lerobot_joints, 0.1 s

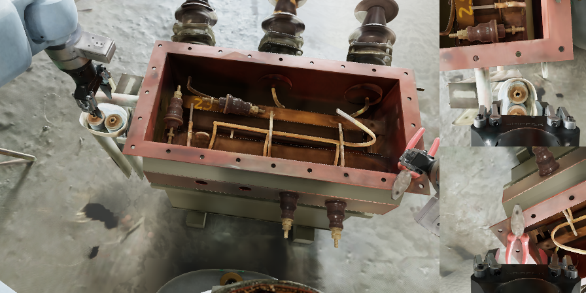R joints -47 -26 33 137 -1 6 -75, 345 -364 756, 38 -27 -88, 59 81 0, 67. L joints 99 50 -57 -87 -42 7 68, 500 320 693, 0 0 -100, -98 21 0, 55. Camera 108 28 1380, 40 2 -92, 4 -100 0
{"right_j1.pos": -47.2, "right_j2.pos": -26.1, "right_j3.pos": 33.2, "right_j4.pos": 136.5, "right_j5.pos": -1.4, "right_j6.pos": 6.1, "right_j7.pos": -74.7, "right_grip.pos": 65, "left_j1.pos": 99.2, "left_j2.pos": 50.5, "left_j3.pos": -56.9, "left_j4.pos": -86.5, "left_j5.pos": -42.0, "left_j6.pos": 7.4, "left_j7.pos": 68.0, "left_grip.pos": 53}

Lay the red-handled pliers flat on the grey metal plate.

{"right_j1.pos": -47.2, "right_j2.pos": -26.0, "right_j3.pos": 33.1, "right_j4.pos": 136.5, "right_j5.pos": -1.5, "right_j6.pos": 6.0, "right_j7.pos": -74.6, "right_grip.pos": 65, "left_j1.pos": 99.1, "left_j2.pos": 50.6, "left_j3.pos": -56.7, "left_j4.pos": -86.5, "left_j5.pos": -42.2, "left_j6.pos": 7.3, "left_j7.pos": 67.9, "left_grip.pos": 52}
